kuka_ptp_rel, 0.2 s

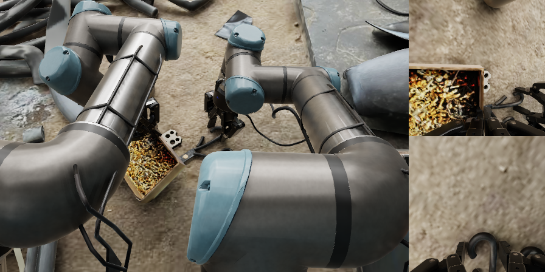R joints 88 -48 79 -113 -79 -129, 684 -17 14, -14 19 -97, -81 -59 0, 49. L joints 84 -44 62 -298 115 -44, 622 136 103, 12 -44 -89, 56 -71 42, 4. Camera 151 -4 860, 52 2 -85, 2 -100 -1

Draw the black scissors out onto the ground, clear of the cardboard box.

R: PTP_REL {A1 -0.30, A2 -0.19, A3 0.14, A4 -0.04, A5 -0.08, A6 -0.39}
R: GRIP(8.2)
L: GRIP(0.0)
